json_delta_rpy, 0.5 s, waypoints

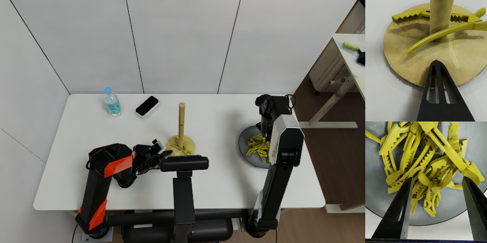R 314 -391 84, -7 -28 -96, -92 -35 17, 49. L 285 37 15, 54 -76 -37, -82 -58 -2, 0. Camera -151 5 953, 54 -2 -84, -1 -100 2

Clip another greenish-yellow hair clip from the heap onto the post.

{"right": {"position": {"x": 0.0, "y": 4.0, "z": -20.0}, "rotation": {"roll": 0.4, "pitch": 2.7, "yaw": 5.6}, "grip": 0.48}, "left": {"position": {"x": -5.9, "y": 6.1, "z": -20.0}, "rotation": {"roll": 3.5, "pitch": 3.7, "yaw": 0.3}}}
